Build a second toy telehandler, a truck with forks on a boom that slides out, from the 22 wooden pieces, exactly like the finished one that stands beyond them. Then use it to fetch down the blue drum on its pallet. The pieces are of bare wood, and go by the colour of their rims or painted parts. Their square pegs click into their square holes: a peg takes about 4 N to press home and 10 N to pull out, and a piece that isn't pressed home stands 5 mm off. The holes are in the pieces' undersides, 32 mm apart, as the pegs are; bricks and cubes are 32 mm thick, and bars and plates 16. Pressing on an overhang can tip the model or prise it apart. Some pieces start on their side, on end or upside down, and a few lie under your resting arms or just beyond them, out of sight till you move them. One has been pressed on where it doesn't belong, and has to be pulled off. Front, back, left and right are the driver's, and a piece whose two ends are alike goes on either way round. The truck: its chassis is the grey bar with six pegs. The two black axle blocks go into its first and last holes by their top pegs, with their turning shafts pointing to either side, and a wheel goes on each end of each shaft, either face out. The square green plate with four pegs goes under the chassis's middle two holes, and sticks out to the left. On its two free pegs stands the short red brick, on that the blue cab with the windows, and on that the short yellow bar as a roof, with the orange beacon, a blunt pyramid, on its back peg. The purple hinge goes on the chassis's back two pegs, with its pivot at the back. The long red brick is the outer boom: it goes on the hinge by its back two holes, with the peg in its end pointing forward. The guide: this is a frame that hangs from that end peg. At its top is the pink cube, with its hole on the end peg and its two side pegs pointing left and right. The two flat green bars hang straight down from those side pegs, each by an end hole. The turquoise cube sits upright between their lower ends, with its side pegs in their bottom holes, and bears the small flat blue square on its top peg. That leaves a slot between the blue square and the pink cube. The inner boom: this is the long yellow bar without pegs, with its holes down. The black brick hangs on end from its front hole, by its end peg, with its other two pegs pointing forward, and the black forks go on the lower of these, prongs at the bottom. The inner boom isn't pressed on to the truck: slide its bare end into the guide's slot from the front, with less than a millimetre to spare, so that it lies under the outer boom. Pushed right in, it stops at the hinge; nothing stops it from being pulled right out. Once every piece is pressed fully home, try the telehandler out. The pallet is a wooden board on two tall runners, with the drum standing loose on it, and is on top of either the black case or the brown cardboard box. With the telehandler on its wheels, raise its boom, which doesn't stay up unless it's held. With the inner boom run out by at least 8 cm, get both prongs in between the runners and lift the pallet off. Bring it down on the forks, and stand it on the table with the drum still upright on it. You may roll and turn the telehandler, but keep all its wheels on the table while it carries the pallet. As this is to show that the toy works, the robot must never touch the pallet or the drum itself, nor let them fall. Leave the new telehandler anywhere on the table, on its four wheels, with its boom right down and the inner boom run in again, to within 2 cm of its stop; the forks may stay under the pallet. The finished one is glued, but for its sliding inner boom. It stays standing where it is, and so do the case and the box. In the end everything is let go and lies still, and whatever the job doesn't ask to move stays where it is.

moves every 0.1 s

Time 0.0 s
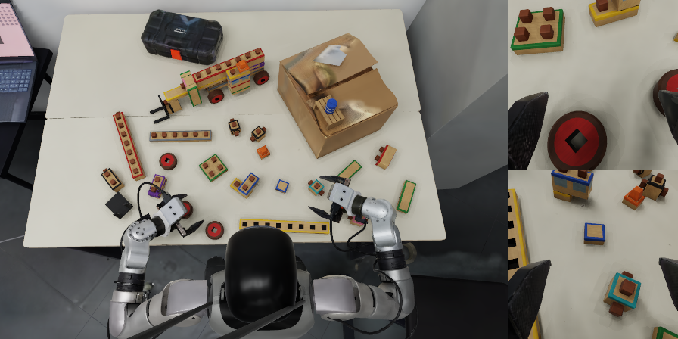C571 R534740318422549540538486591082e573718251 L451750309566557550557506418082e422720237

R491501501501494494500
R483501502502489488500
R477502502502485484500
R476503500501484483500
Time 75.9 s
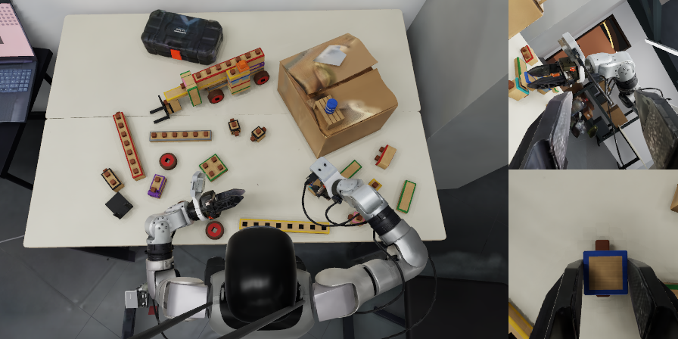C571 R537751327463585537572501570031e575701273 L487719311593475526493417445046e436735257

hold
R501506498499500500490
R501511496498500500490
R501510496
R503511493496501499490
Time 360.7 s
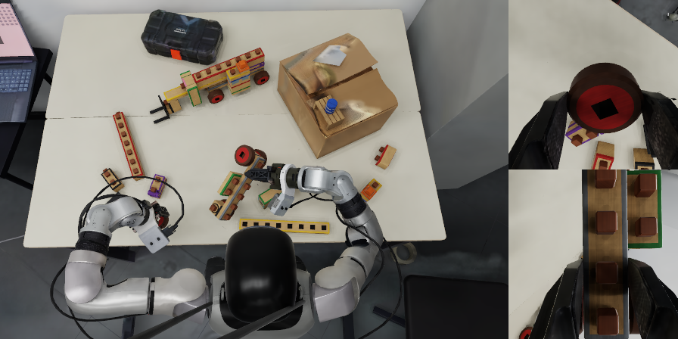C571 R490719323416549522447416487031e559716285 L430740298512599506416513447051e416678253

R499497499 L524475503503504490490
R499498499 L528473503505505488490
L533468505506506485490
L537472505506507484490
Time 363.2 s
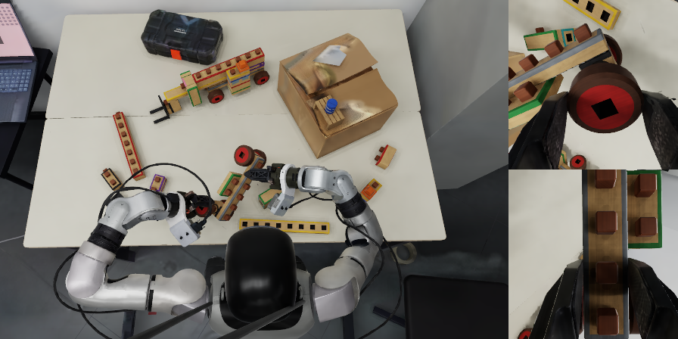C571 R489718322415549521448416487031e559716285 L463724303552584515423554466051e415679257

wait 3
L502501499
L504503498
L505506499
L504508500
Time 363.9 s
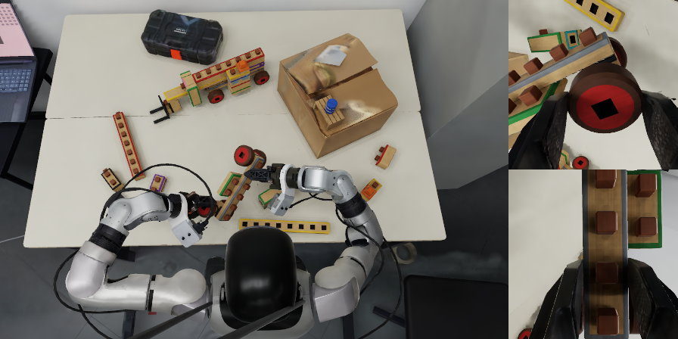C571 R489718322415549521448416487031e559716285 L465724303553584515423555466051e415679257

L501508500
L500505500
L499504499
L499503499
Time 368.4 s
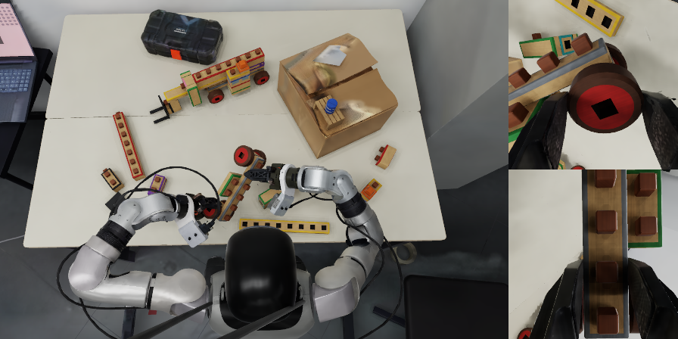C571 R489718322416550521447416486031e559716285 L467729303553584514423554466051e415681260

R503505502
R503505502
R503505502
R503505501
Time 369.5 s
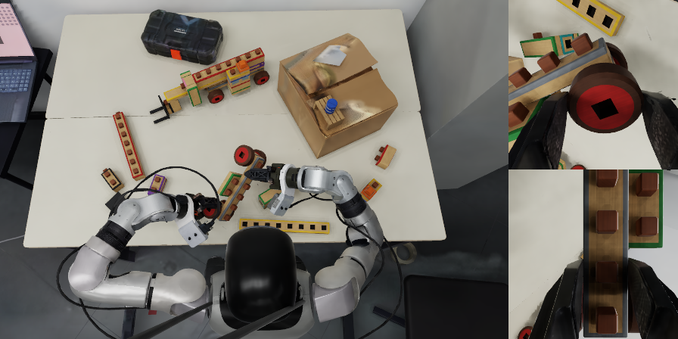C571 R489718323416550522447416486031e559716285 L467729303553584514423554466051e415680259

R498496498 L501501499500500500516
R498496498 L500501499500500500513
R491487496500497508490 L501503498
R491487496500497508490 L501503498
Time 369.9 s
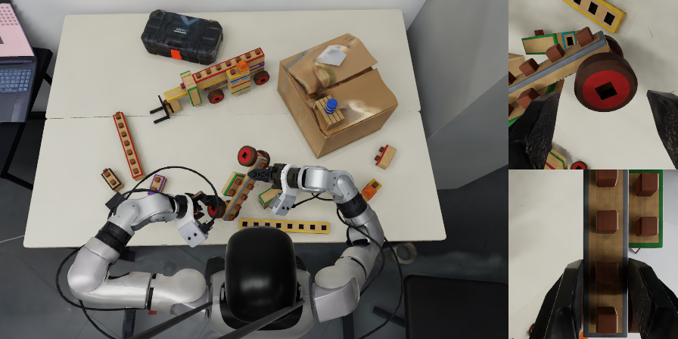C571 R491721323419554523442419488031e559716285 L467728304553583516424555466065e415680259

R491487496500497508490 L501503499
R493489497500498506490 L500503499
R492496511494503502490 L495496498
R491505525489507498490 L491489497499501501500
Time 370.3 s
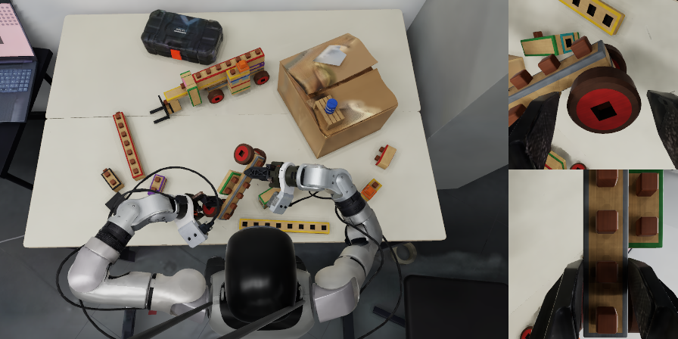C571 R489718325417551522446417490031e558715287 L466728303552584514423554466065e415680259

R491512529483510494490 L486480496
R493517525481511492490 L484476498499501500500
R493514519481511493490 L475477499
R494513516483510494490 L468479500500500498500
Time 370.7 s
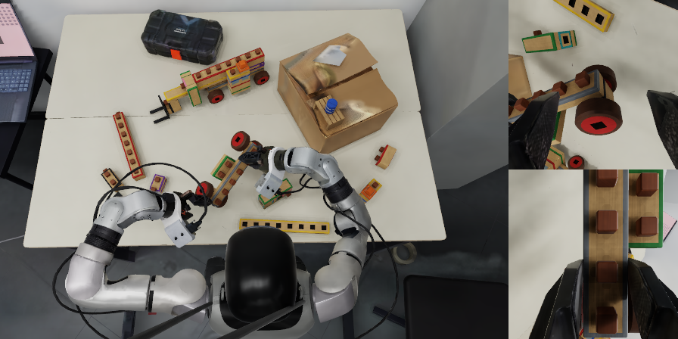C571 R486722333423561520440421511031e552712293 L461723302551585512422552466065e416679256

R496509511487508495490 L471484501
R495508510487508495490 L484490500
R493508509485509494490 L495496500
R491509509483510493490 L498498500
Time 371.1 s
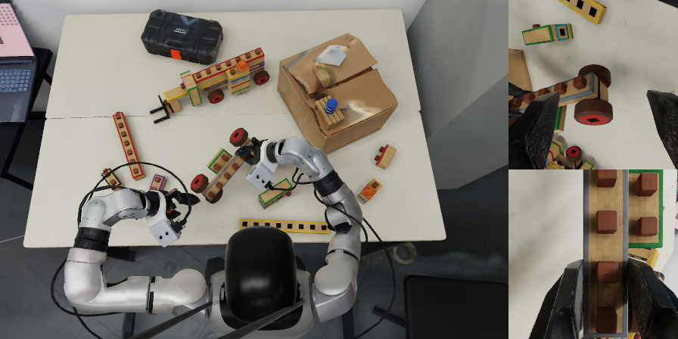C571 R483725338430570516438429534031e545709296 L454719302552584513422553466065e416678255

R493510508482510492490
R494511505482511492490
R494511503482511493490
R493512500482511493490
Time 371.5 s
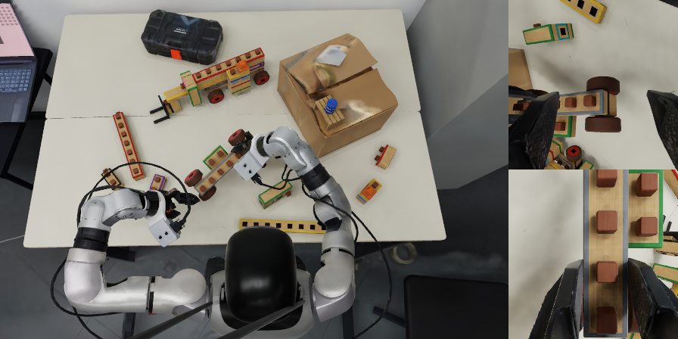C571 R480729339438578508439445556031e538706299 L454719302553584513423554466065e416678255

R493511498482511492490
R493513495482510492490
R493513493483510492490e485488504
R494515490483510492490e487490503
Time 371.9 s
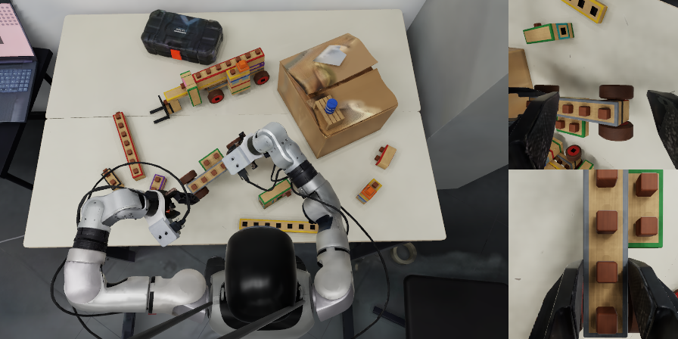C571 R477732338444583499442461572031e533704300 L454718302553584513423554466065e416678255

R494516488483510492490
R493519485482510492490
R494518484484509492490
R497513489489507494490
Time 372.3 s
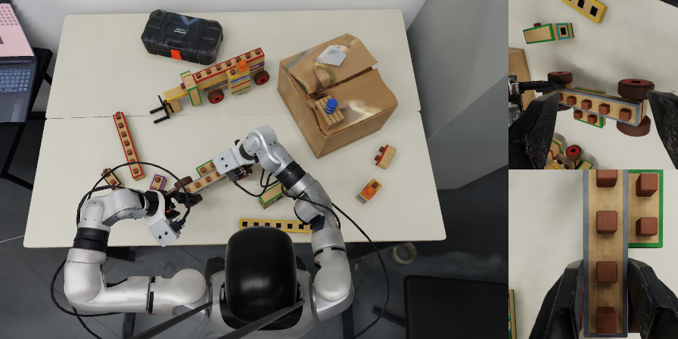C571 R474739333450586487451484586031e527703300 L454719302553584513423554466065e416678255

R499510490492505495490
R499509489494503496490
R498508488495502496490e501498501
R498506489496501497490e501496501
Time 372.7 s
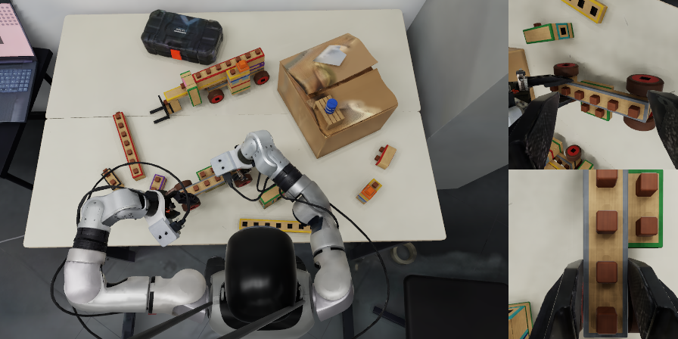C571 R474742330452586483456493590031e526704300 L454719302553584513423554466065e416678255

R498505490496500497490
R498505491497500498490
R498505493497501497490
R498505492497500498490
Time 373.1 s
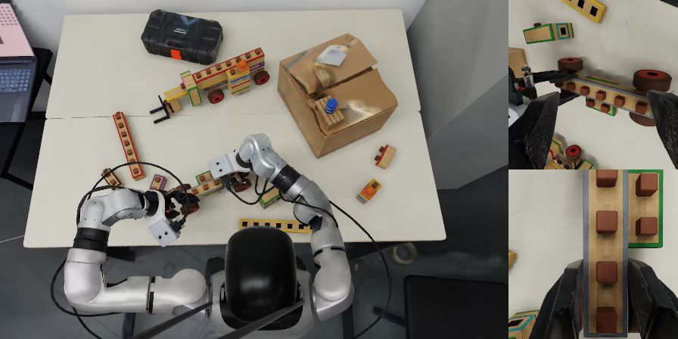C571 R473744327453586480458498591031e526704300 L454719302553584513423554466065e416678255

R499503494
R501502497
R500500497e501495502
R500500498e501495502
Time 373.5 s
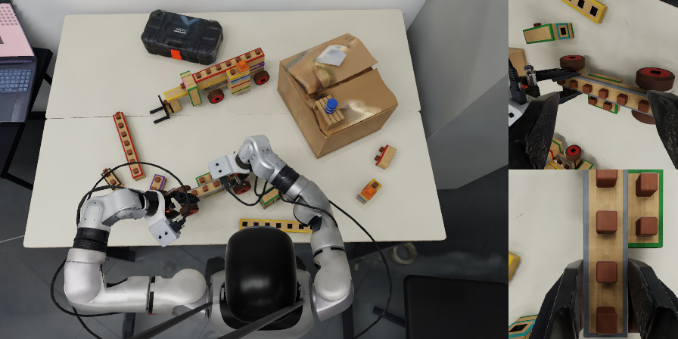C571 R473745326454586479459500591031e526704300 L454719302553584513423554466065e416678255

hold
hold
hold
hold
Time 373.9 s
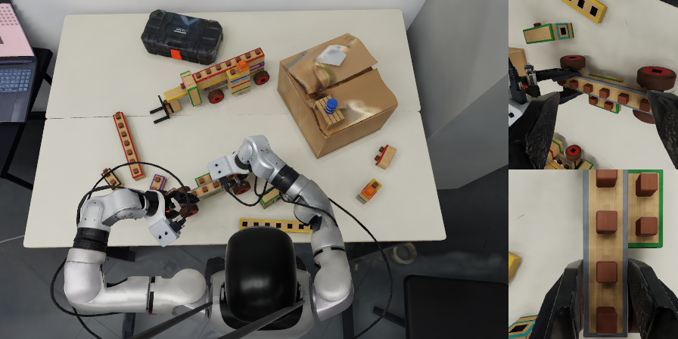C571 R472745326454586479458500591031e526703300 L454719302553584513423554466065e416678255

hold
hold
hold
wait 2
R500504500
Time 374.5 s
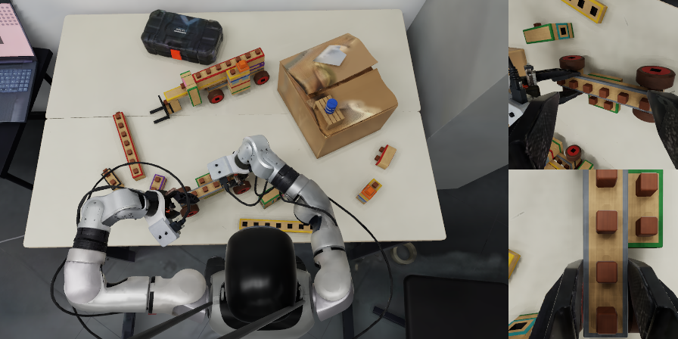C571 R473745326455587479457500590031e526703300 L454719302553584513423554466065e416678255

R500508500
R500510499
R500511498
R500511499
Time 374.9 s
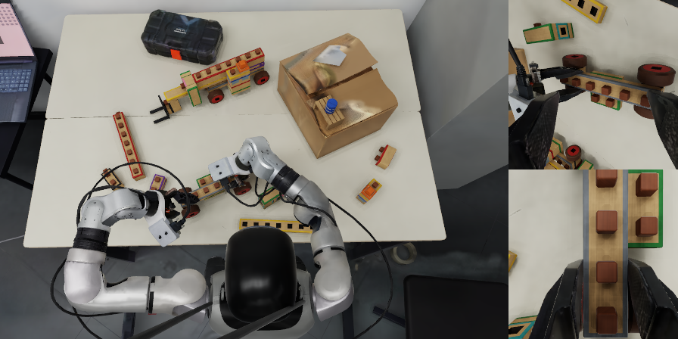C571 R473747326454586479457500590031e526704300 L454719302553584513423554466065e416678255

R499511499
R500510499
R500507500
R500505500
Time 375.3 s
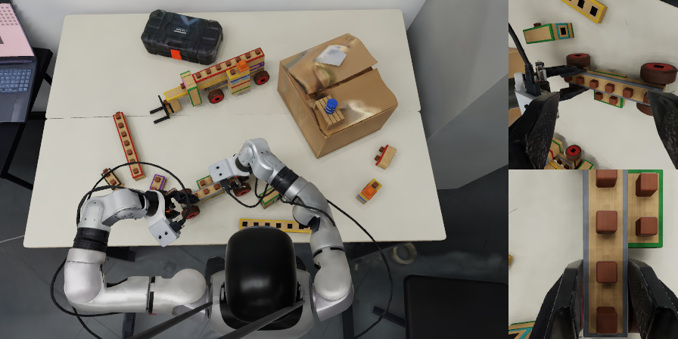C571 R472750326454586478457500590031e526705299 L454719302553584513423554466065e416678255

R501504500
R500502500
R500502499
R501502499
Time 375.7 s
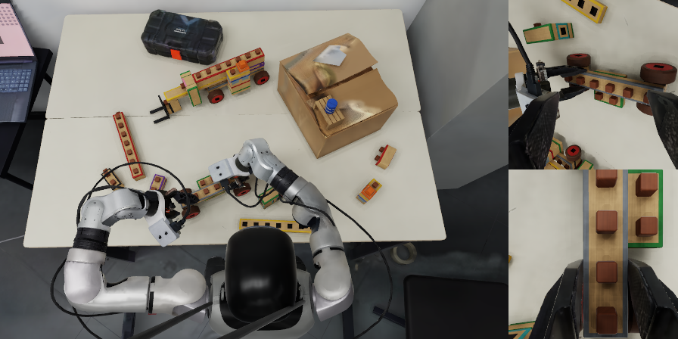C571 R472750326454586478457500590031e525705299 L454719302553584513423554466066e416678255

R500502499
hold
hold
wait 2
R500501500500501499516
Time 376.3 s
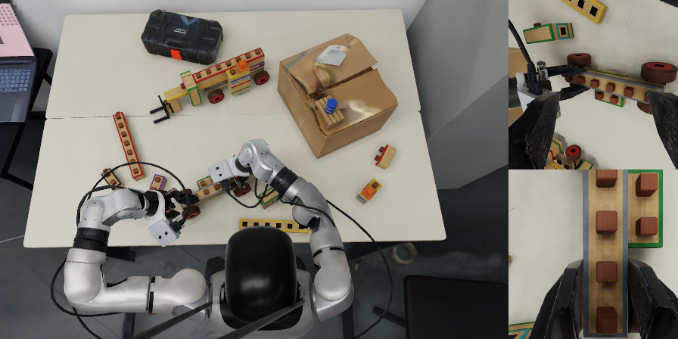C571 R472750326454586478457500590032e526705299 L454719302553584513423554466066e416678255

R501501500500501499516
R501501500500500499514
hold
hold
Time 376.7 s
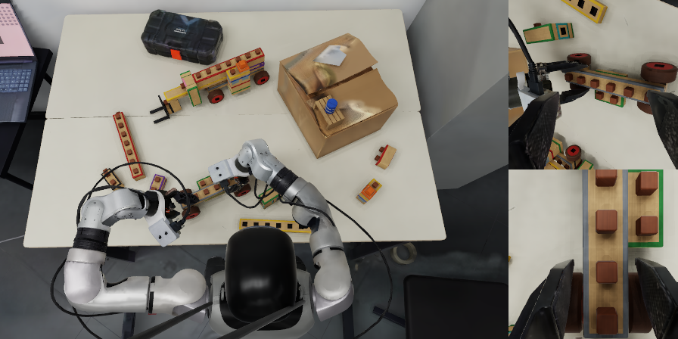C571 R472750326455587479458500591046e526705299 L454719302553584513423554466066e416678255

hold
hold
R505490503
R510480505
R519471507501504505500
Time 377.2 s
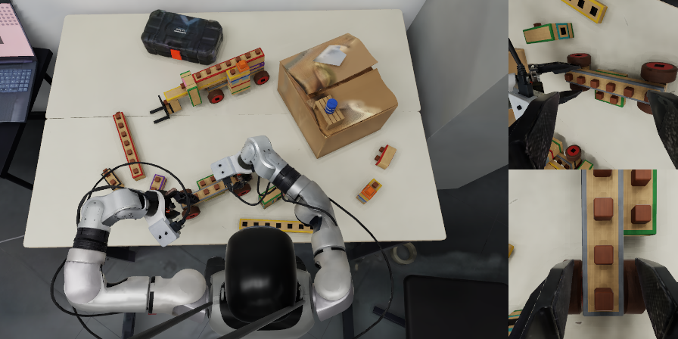C571 R476747328456587481459499591046e529704299 L454719302553584513423554466066e416678255

R525468507502508509500
R529470504503511513500
R526473501503512514500
R518478500503509512500e536499492
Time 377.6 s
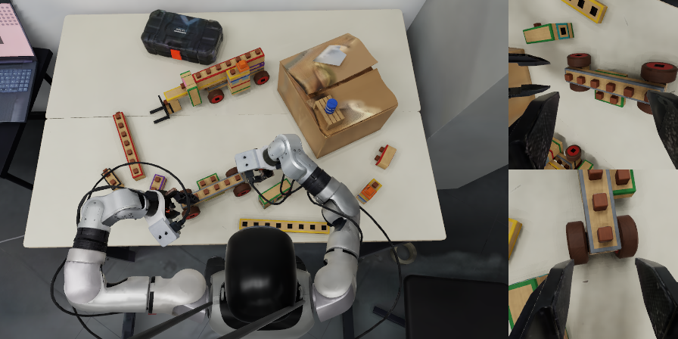C571 R488739331444583491473492596046e545705298 L454719302553584513423554466066e416678255

R518478502503511512500e533498489
R524480502503513512500
R519485501502511510500
R519482503503512511500
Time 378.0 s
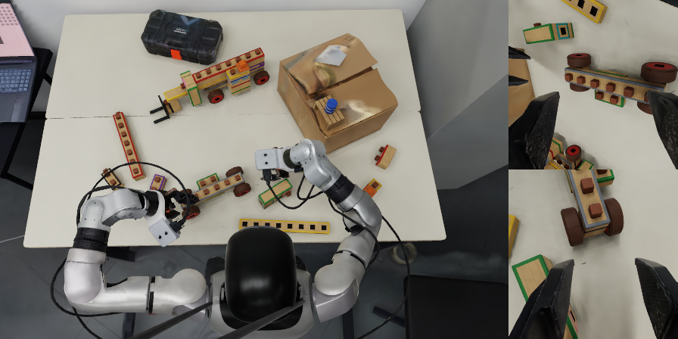C571 R497735332437577502487486598046e555705294 L454719302553584513423554466066e416678255

R524482504504515512500
R533482505504519513500
R531480505505519513500
R530482506505520512500
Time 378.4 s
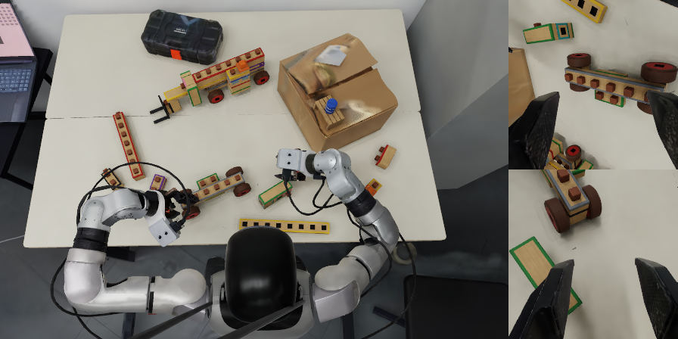C571 R509731333430568521512482598046e565708284 L454719302553584513423554466066e416678255

R531483506505521512500
R531485506504521511521
R532486506504522510520
R532488506503522509511
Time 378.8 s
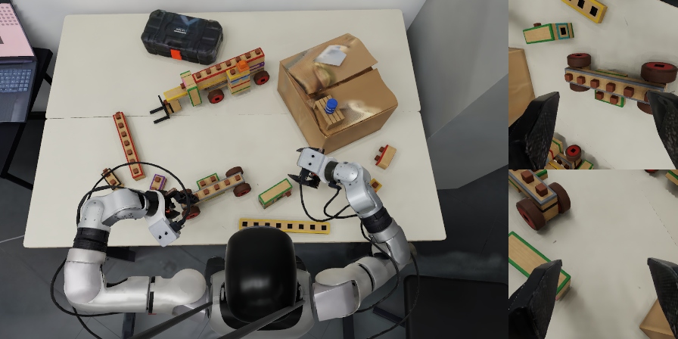C571 R519729335430560539536482592065e571711275 L454719302553584513423554466066e416678255

R533490505503522508500
R533492506503522508500
R533494505502523507500
R533496505501523507500
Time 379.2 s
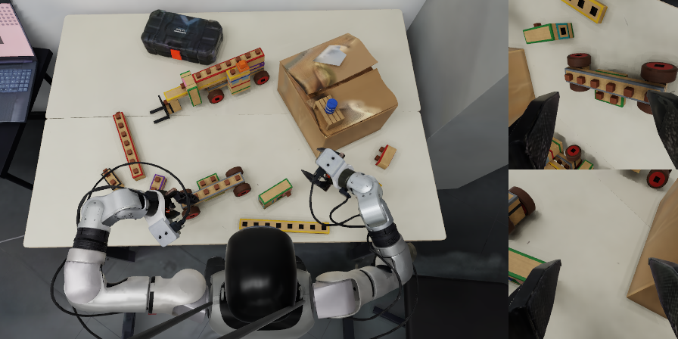C571 R531728337440553560563485576066e573715267 L454719302553584513423554466066e416678255

R533498504500523506500
R533501504500523505500
R533503503499523505500
R534505503498523504500
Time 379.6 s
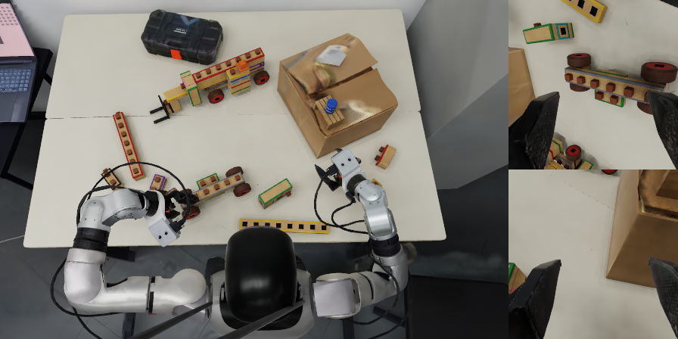C571 R542729338456549575583490555066e571719262 L454719302553584513423554466066e416678255

R534507503497523504500
R534510503496523503500
R534512502496523503500
R535514502495523503500
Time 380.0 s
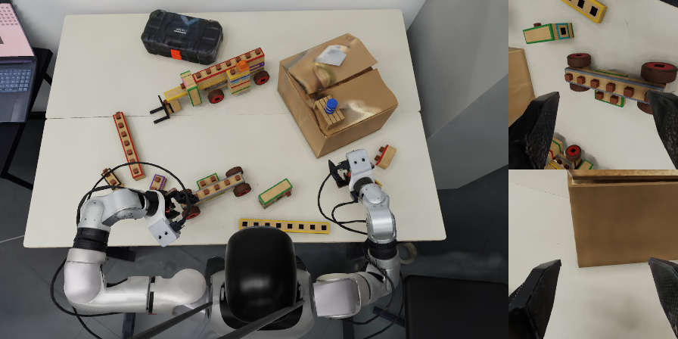C571 R553732340475550583595495531066e568724262 L454719302553584513423554466066e416678255

R536514503495524503500
R536516504494524502500
R537517503493523501500
R539519503492523501500
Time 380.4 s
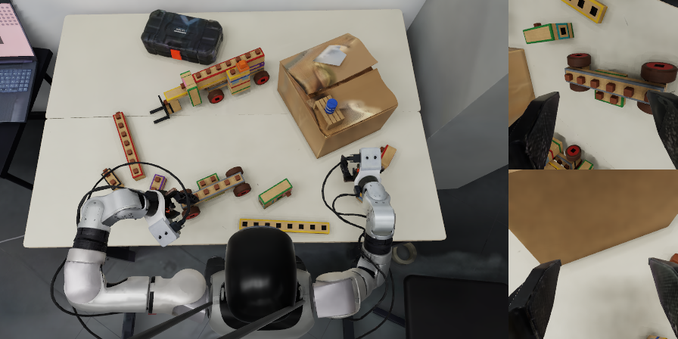C571 R564736343496554584600501504066e563727266 L454719302553584513423554466066e416678255

R539520503492523501500
R538522504492523501500
R538523504491523501500
R537523504491522501500
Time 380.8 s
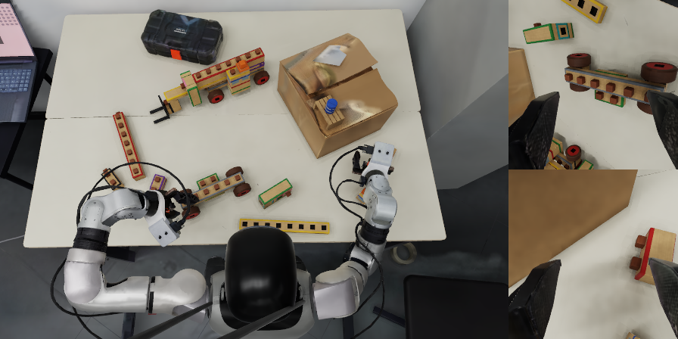C571 R575742346516561577597503477066e559727272 L454719302553584513423554466066e416678255

R533522503491519500500e498494513
R527518502493515500500e501493509
R520515502495511500500
R513512503497508501500
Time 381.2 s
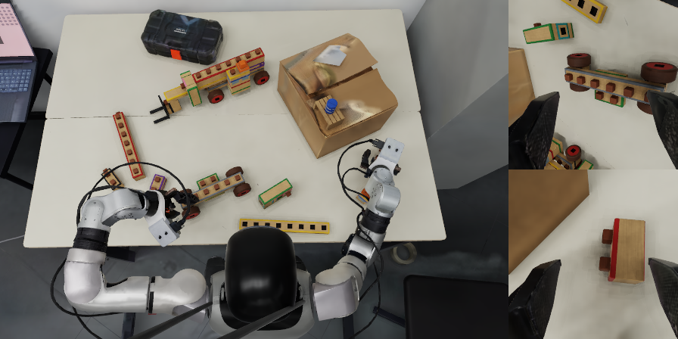C571 R584748347529568568591502459066e558725277 L454719302553584513423554466066e416678255

R512509503497506500500
R511507502497505499500
R511506501497505499500
R511505500498505498500
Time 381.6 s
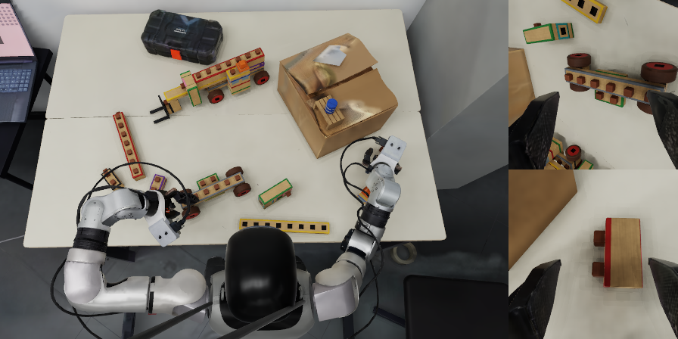C571 R586752348532570564588502453066e557724279 L454719302553584513423554466066e416678255

R510504500498504498500
R510503501498504498500
R508502501499503498500
R507500500
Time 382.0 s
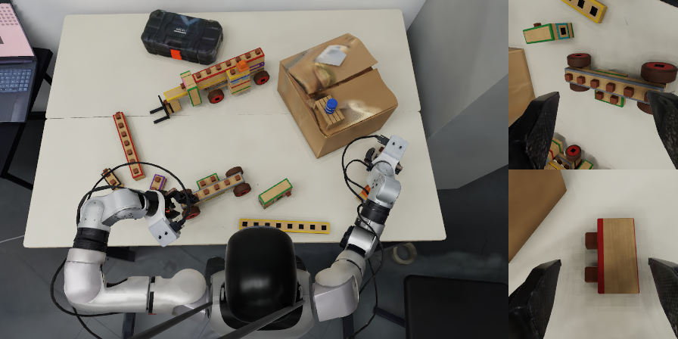C571 R588753349534571561586502449066e557723281 L454719302553584513423554466066e416678255

R505498499
R504499499
R503499499
R503499499
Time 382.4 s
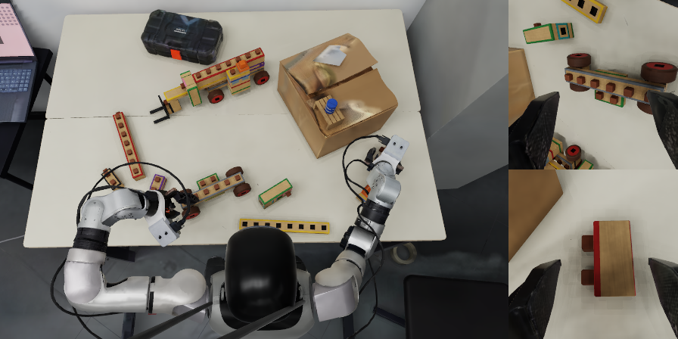C571 R589753348535571561586501449066e557723281 L454719302553584513423554466066e416678255

R502499499
R501498500
R501498500
hold
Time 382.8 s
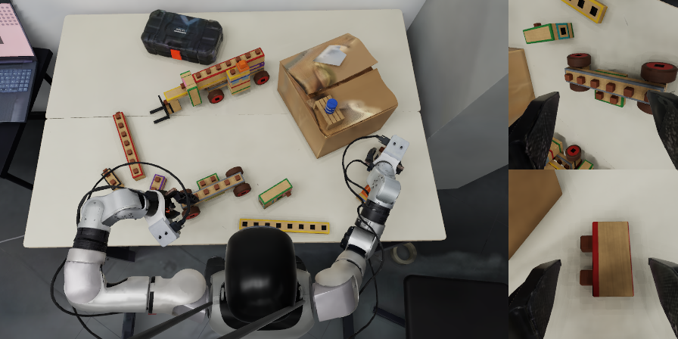C571 R589753348536571561586500449066e557723280 L454719302553584513423554466066e416678255

hold
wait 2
R503506504
R506512509499500501500
R508516512
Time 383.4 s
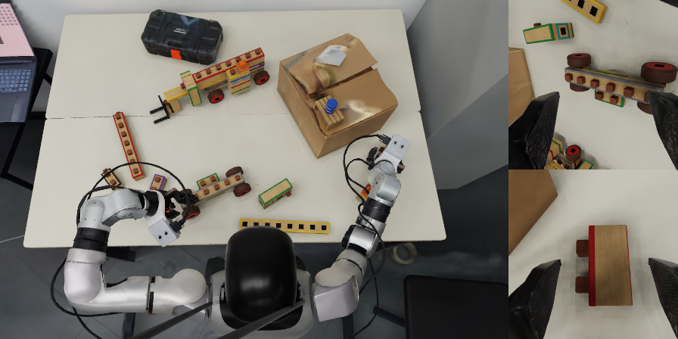C571 R591755350536571560586500449066e558721282 L454719302553584513423554466066e416678255

R507516513
R505514510
R504511508
R503507506
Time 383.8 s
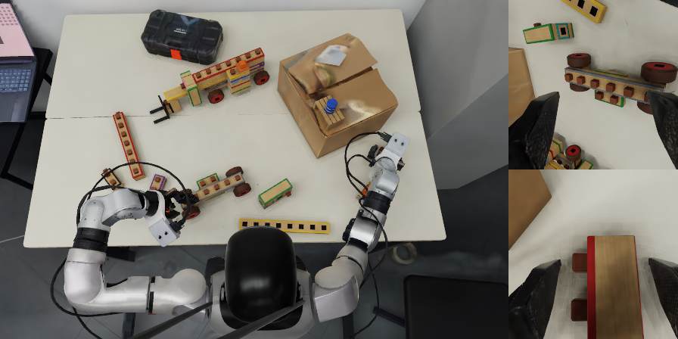C571 R593759353536572560586500449066e558718285 L454719302553584513423554466066e416678255

R502504505
R500502503501500500460
R499500502501500500460
R499499503501500500460
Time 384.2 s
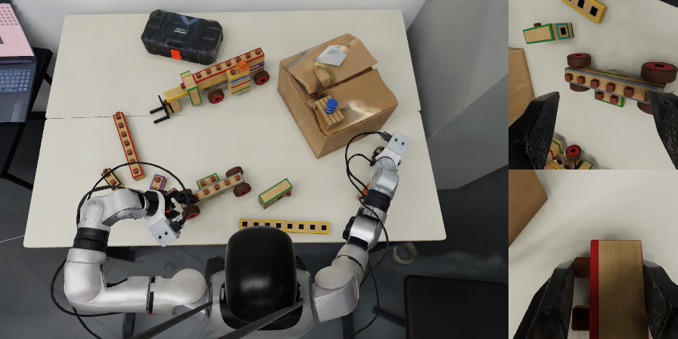C571 R594760354537571560586500448042e558717286 L454719302553584513423554466066e416678255

R498500502500500500460
R498500502500500500460
R498500502501499500460
R497489500 L501501503506504503500
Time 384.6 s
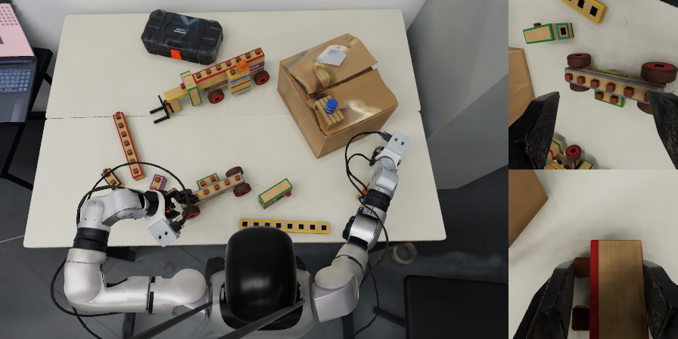C571 R594760354537571560586499448042e558717285 L454719302553584513423554466066e416678255

R497479498 L502502507512508507500
R490472493501494506490 L503503508516512510500
R484470489503488511490 L503503508517513511500
R475471487504484513490 L503503508517513511500
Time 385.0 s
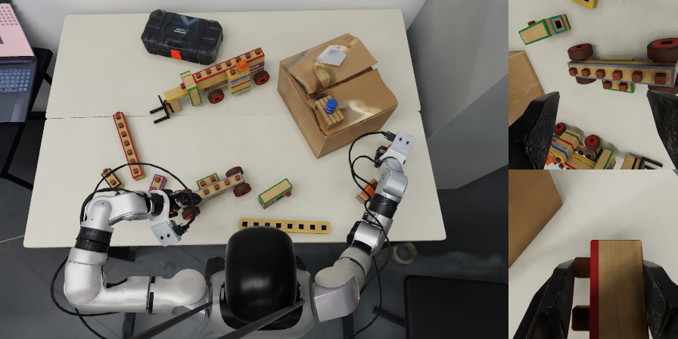C571 R591751351528572563590504456042e561718282 L454719305547586522415550485066e416678255

R465473489504482515490 L502502508517513511500
R471482494503487511490 L501501506512509507500
R472485492503487511490 L500501506512508507500
R467486491503486512490 L501501507513509508500
